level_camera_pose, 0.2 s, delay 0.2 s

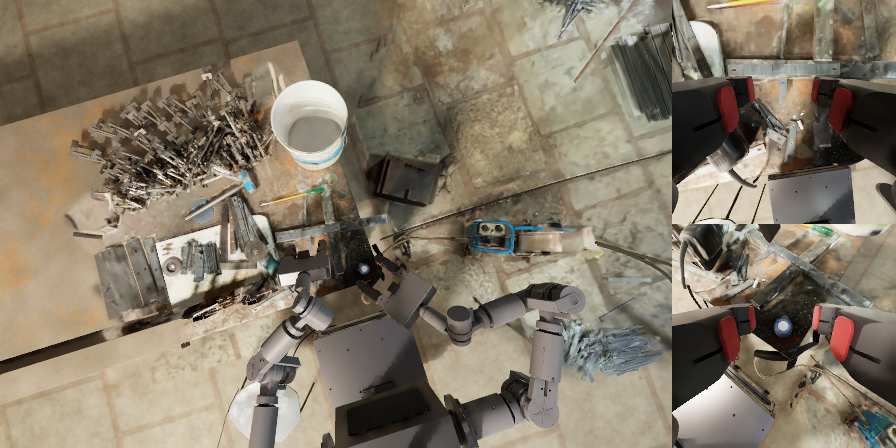R 140 1330 -74, -52 76 39, 61 1 79, 106. L -120 1330 28, -4 93 36, 99 0 11, 106. Camera 1420, 0 100 9, 100 0 0
R535833232448576539561501579106 L470832257496593536599500511106

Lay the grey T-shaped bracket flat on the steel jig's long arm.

R537830230449576539561501579106 L470829255496593536599500511106
